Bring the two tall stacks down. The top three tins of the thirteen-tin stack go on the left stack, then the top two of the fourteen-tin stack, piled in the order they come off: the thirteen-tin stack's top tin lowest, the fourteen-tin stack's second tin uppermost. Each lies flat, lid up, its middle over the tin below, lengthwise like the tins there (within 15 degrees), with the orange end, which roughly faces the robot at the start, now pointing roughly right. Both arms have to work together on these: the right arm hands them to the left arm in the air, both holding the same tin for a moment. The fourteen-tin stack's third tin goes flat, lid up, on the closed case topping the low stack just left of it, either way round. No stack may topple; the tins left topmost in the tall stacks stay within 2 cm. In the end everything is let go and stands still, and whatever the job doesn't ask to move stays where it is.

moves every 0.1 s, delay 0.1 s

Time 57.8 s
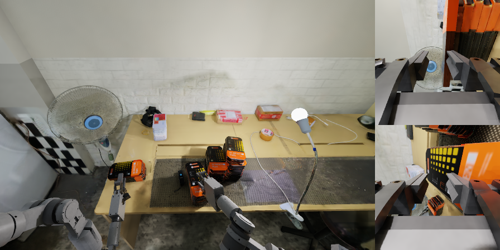C541 R514682360471559575516581443033e601646252 L410701375483498599503600503033e404632302 E500541

R501500493 L499499512
R502500493e507500499 L499499512
R502501493e508500499 L499499509
R502501493 L499500506
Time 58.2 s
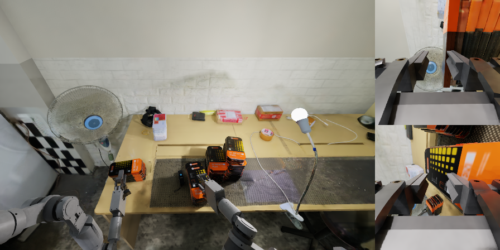C541 R515682357471559575516581443033e602646250 L409700380483498599504600503033e404630305 E500541

R507488477 L502488490
R511477462 L504476474
R513473456 L505471469
R513473456 L505471470
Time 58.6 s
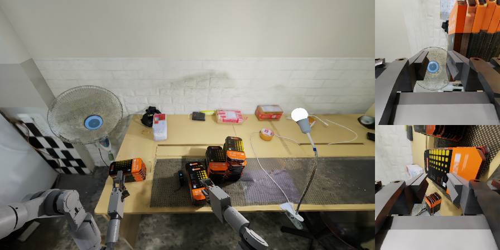C541 R519675344471559575516580443033e605646243 L410693372483498599503600503033e403628309 E500541

R507485474e509497484 L503483484
R502497493e506500499 L501495496
hold
hold
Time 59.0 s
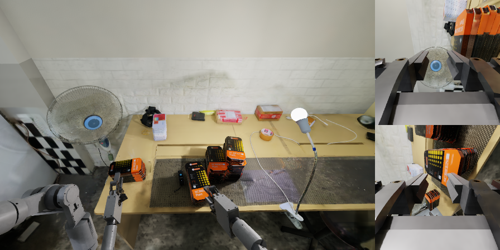C541 R521672336471560575516580442033e609645236 L411689367483498599503600503033e403626311 E500541

hold
R501505499506500502500 L503498500500502500500
R501509497511500504500 L505497500500503500500
R502513495513500502500 L506496500500503500500
R502512496513500502500 L506496500500503500500
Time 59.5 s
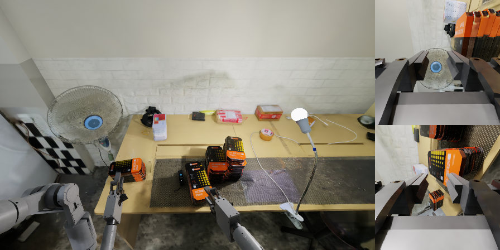C541 R521674337470548582510587453033e615644235 L413688367486498599504600503033e403626312 E500541

R502512496513500503500 L506496499500504500500
R502512496513500503500 L506496499500504500500
R501512496514499502500 L506496500500503500500
R501512496514500502500 L506496500500503500500
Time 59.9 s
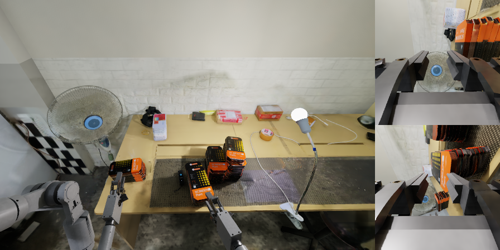C541 R522681334468531589504595469033e621644236 L415686367491498600503600502033e402625313 E500541

R501510497514500502500 L506496499500503500500
R501509497513500502500e491502505 L506497499500503500500
R501510498512501502500e485502500 L506497500500504500500
R500511497512501503500 L506496500500504500500
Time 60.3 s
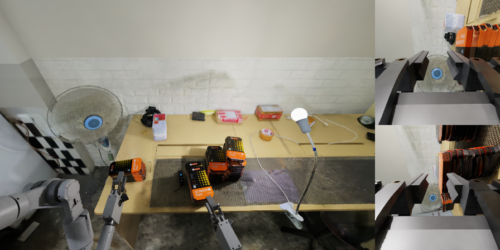C541 R524686333469512594499599487033e620645241 L418685367496498600503600502033e403624315 E500541

R497509501507500501500 L506496500500503500500
R496508507e488500497 L506496499500503500500
R496506510e490499494 L506496499500503500500
R496503511 L506496499500503500500
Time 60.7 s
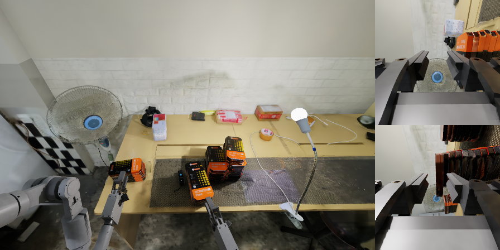C541 R522689336469505595498600494033e614646242 L420683366501498600503600502033e403623316 E500541

R495501511 L506496500500504500500
R495501512 L506496500500504501500
R497501510 L506496500500503501500
R498500508e495499498 L506496499500503500500
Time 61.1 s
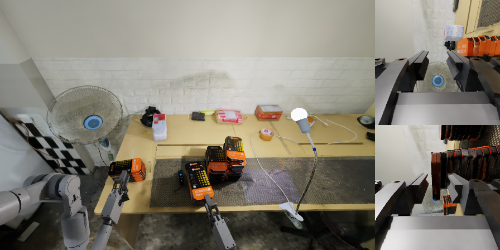C541 R521690340469506595499600493033e612646243 L423682366506498600503600501033e403621317 E500541

R499500504500500500467e496499495 L506496499500503500500
R499500501500500500467 L506497499500503500500
R500501500500500500478 L506497499500504500500
R500500500500500500486 L506496499500504500500
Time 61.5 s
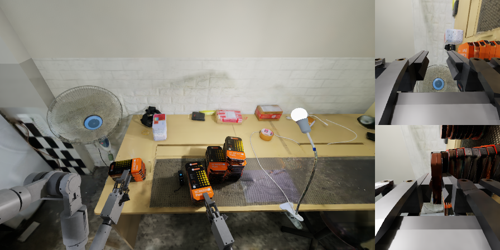C541 R520689342468506595498600493015e611646243 L425680366511498599503600501033e403620319 E500541

R500500500500500500486 L506496500500503500500
R500500500500500500486 L506496500500503500500
R501493496501500500490 L511493499500506500500
R502485492502500501490 L516490498500509500500
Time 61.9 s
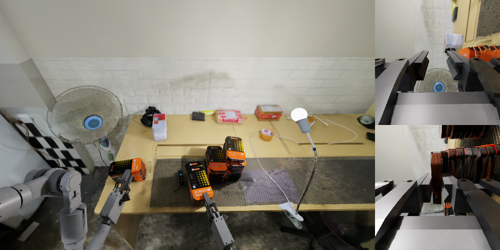C541 R520689341468505595498600494015e612646242 L429678365517499598503600501033e404618321 E500541

R500478493503498501490 L523486497500513501500
R497475495503497501490 L528483496500516501500
R491475503502494500490e515498498 L531481497500517500500
R485475509501492499490e515499505 L531481497500517501500
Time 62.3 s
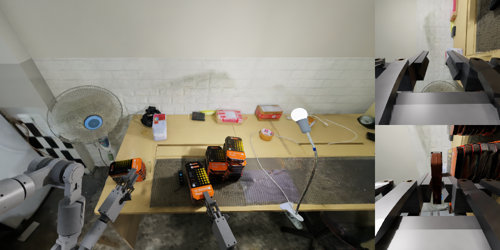C541 R518679339463502593497600497015e616646242 L439672364538499592502600500033e407612326 E500541

R484475512501492499490 L530481497500517501500
R482475512501491500490 L530481496500517500500
R482475512501491500490 L530481496500517500500
R483475512501491500490 L530482496500517501500
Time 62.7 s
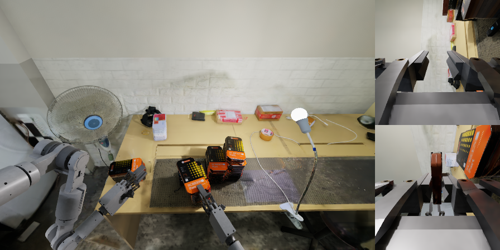C541 R511669343452502588499600497015e622645246 L452664362560500580501600500033e412603332 E500541

R482475512501491500490 L530482496501517501500
R482475512501491499490 L531481496500517501500
R484477510501493499490 L527483496500515501500
R486480508501494500490 L524485497500513500500
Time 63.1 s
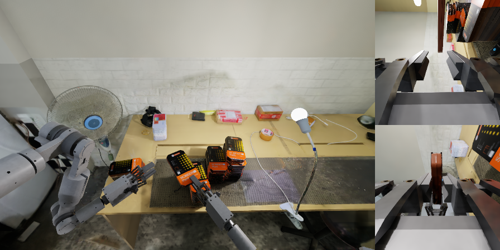C541 R503659348441501581500600499015e625645252 L464657361577500564500600500033e418594336 E500541

R489486506501495500490 L517490497500510500500
R492489505501496500490 L513492498500507500500
R496494503 L506496499500503500500
R499498501 L502498500
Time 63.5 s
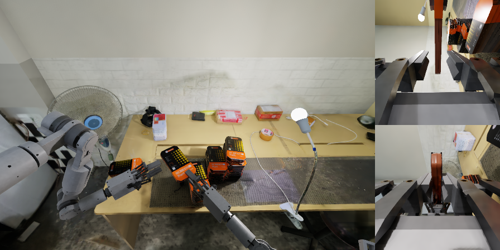C541 R499655350436500577500600500015e626645255 L470654360583500555500600499033e421589337 E500541

hold
hold
L505501498
L509502496
L511502495499500499500
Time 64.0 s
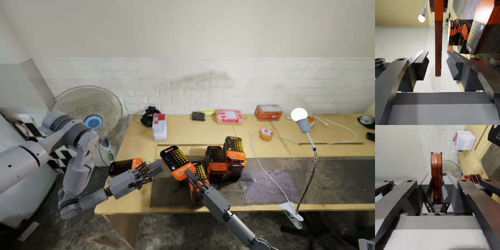C541 R499655350437500577500600500015e626645255 L471654359583500555500600500033e422589337 E500541

L512501495
L511501500
L511500505
L511500507
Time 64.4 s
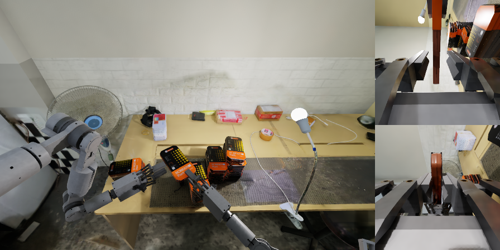C541 R499655350437500577500600500015e626645255 L476655358583500555500600499033e425589336 E500541

L511499507
L508500505
L506500504
L503500502499500500467
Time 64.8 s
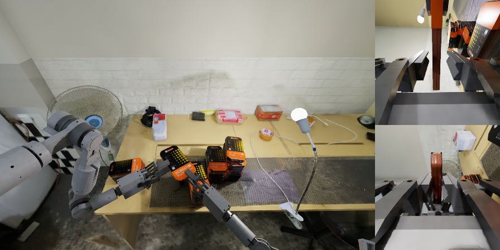C541 R499655350437500577500600500015e626645255 L479655361583500555500600499033e426587336 E500541

L501499501499500500467
L500499500500500500478
L500500500500500500486
L500500500500500500486
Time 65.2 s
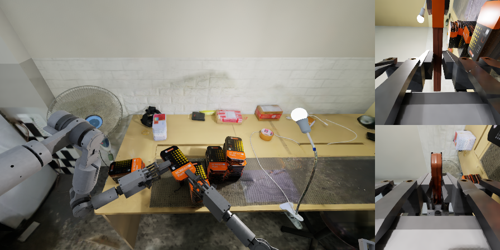C541 R500655350437500577500600500015e626645255 L480655361583501555500600498014e426587336 E500541

L500500500500500500486
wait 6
R501500500500500500520
R501500499500500500520
R502500497500500500518
R504500495500500500505
R510492489 L497491498
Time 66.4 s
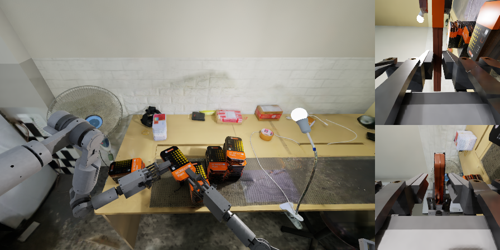C541 R500654349436499577500600501033e627645254 L480655361583501555500600498014e426586336 E500541

R514484483 L494483495
R518481480 L491478494
R519480478 L489477494
R512489486 L493486497
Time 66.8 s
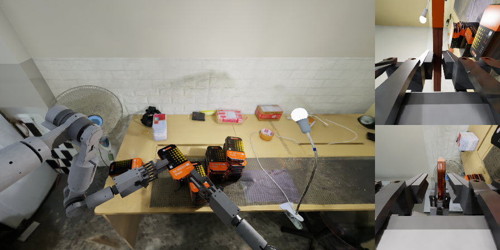C541 R507645341436499577500600502033e632644247 L476647358583501555501600497014e426583338 E500541

R504499496 L498496500
hold
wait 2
L501501499e499502500
L503504499500498498490e496508499
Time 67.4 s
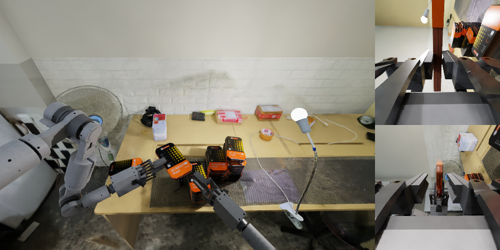C541 R508645340436499577500600501033e634643243 L476646358583501555500600498014e425583338 E500541

L506509499499496495490e491518497
L506514499499493493490e486526494
L503517502499489492490e481533491
L498520506498486491490e477537488
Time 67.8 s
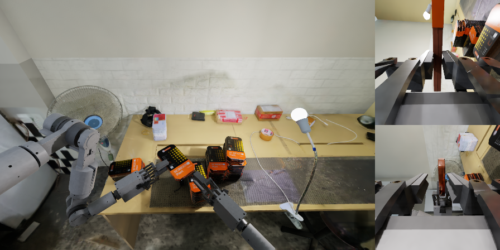C541 R508645340436499577500600501033e634643243 L478651358577493563510599498014e420591336 E500541

L491522512498482492490e473540485
L481524518498478494490e469541482
L467528524498475495490e466542478
L452531527498472497490e465541474
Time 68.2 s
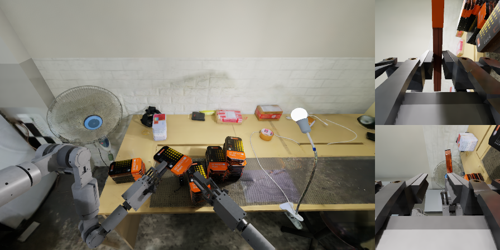C541 R508645340436499577500600501033e634643243 L471660366553488584520598501014e408607328 E500541

L438535527497470500490e464538471
L426538524496470503490e463534470
L418538519495471505490e464530470
L414536513495472506490e466525470
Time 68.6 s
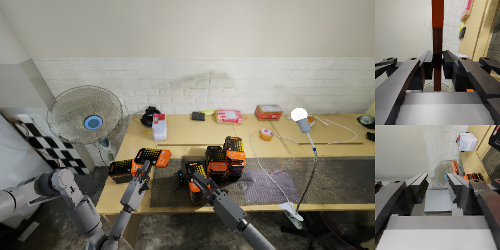C541 R508645340436499577500600501033e634643243 L442675377513493599515599505014e394622317 E500541

L417533506496475506490e471521472
L427528501496480506490e476515476
L444520498496485505490e481510483
L466512497498491503490e489506489
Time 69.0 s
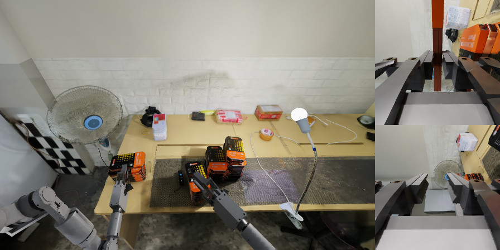C541 R508645340436499577500600501033e634643243 L412686378483499599505600502014e384629308 E500541

L487504498499497501490e496502496
L498501499
hold
hold
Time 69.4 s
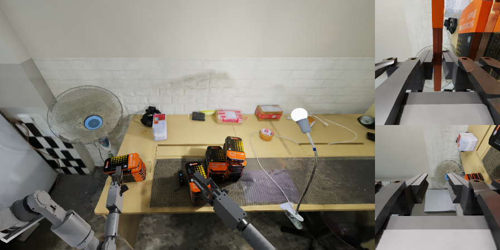C541 R508645340436499577500600501033e634643244 L409688378481500598505600501014e382630306 E500541

hold
R503498505500502500500e498500500
R510493519501505501500e495502503
R522488539501510501500e491503509
R534483556502515501500e486505514
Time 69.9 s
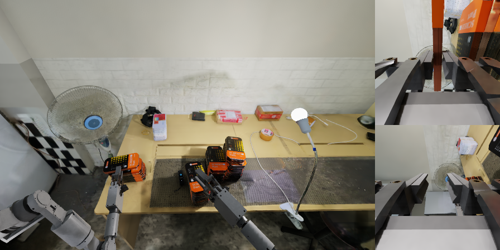C541 R512643348442499582500600502033e632643246 L409688378481500598505600501014e382630306 E500541

R545482567501519503500e482505518
R556484573499523502500e479506522
R564488574496525501500e476505525
R568496570493525502500e474504527
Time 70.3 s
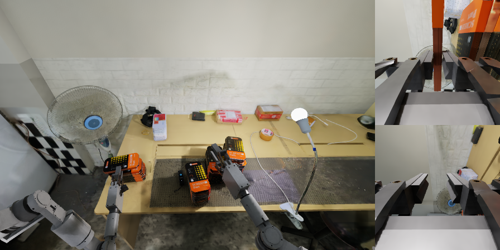C541 R535637378472499596500600501033e624645254 L409688378480500598505600501014e382630306 E500541

R570506563490525502500e473502528
R566516553486523501500e472501529
R557525542483519502500e472499529
R545533531480516503500e473497528
